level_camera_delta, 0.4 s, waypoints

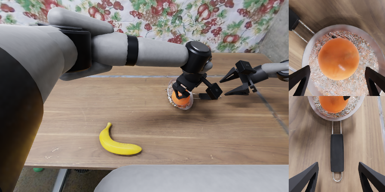R 332 400 436, -71 69 14, -6 -27 96, 59. L 161 401 415, -6 98 20, -69 10 -71, 80. Base. Camera 485, 0 72 69, 100 1 0

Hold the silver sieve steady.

R500500500500500500499 L499492498500500500501 B500500500
